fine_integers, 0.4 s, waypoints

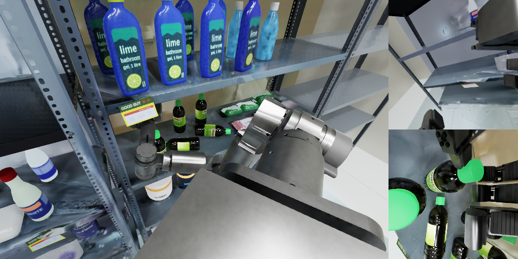R 556 -510 180, 33 -9 -94, -14 98 -14, 16, tips -59 -75 129, -64 -103 127, -33 -103 110, -5 -90 65. L 444 392 -49, 83 33 -45, 32 -94 -11, 129, tips -62 47 147, -95 192 126, -74 219 119, -11 105 32. Base. Head -59 38. Camera 26 -49 655, 41 -68 -61, -85 -52 0
55597,-50984,18009,-2320,27987,-1634,1580,-5876,-7545,12876,-6356,-10341,12744,-3350,-10325,10994,-543,-9032,6517,44434,39165,-4935,-24496,-3241,-14783,12900,-6161,4714,14668,-9466,19174,12602,-7356,21858,11912,-1107,10480,3228,0,0,0,-10308,6595

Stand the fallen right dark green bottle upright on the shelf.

55624,-50966,18029,-2387,28060,-1668,6427,-5852,-5757,14202,-7478,-12574,14113,-5133,-14538,13989,-558,-8994,6387,44447,39193,-4885,-24476,-3282,-14784,12900,-6160,4704,14670,-9464,19169,12603,-7353,21852,11915,-1108,10480,3225,-8,-5,-9,-10273,6597
